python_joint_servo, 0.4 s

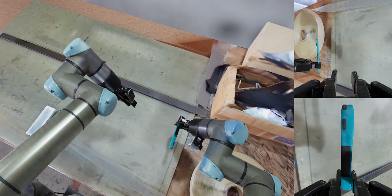R joints 85 -83 117 -134 -57 3, 532 -34 157, 17 54 -83, 2 84 55, 20. L joints 84 -89 105 -111 -126 -6, 495 191 274, -1 -58 -81, 3 81 -58, 30. Camera 220 -4 952, 42 19 -89, 40 -92 0
right.servo_j([1.489, -1.443, 2.044, -2.335, -1.001, 0.049])
right.gripper.move(0.020)
left.servo_j([1.462, -1.553, 1.825, -1.929, -2.199, -0.098])
left.gripper.move(0.030)

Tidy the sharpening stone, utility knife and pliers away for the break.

right.servo_j([1.357, -1.626, 2.156, -2.212, -1.309, -0.157])
right.gripper.move(0.000)
left.servo_j([1.476, -1.553, 1.812, -1.906, -2.199, -0.081])
